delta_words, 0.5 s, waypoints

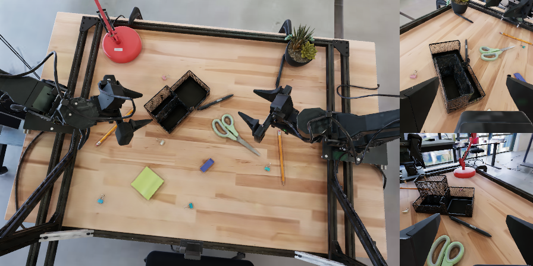R 149 638 215, -79 31 53, 57 7 82, 80. L -154 617 195, 80 54 25, 38 -13 -92, 80. Camera 782, 1 98 20, 100 -1 0

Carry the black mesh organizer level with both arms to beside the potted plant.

R left 105 down 65 away 65 tipnear 5 cw 9 tipright 12 L right 30 down 22 away 30 tipnear 6 ccw 21 tipleft 22
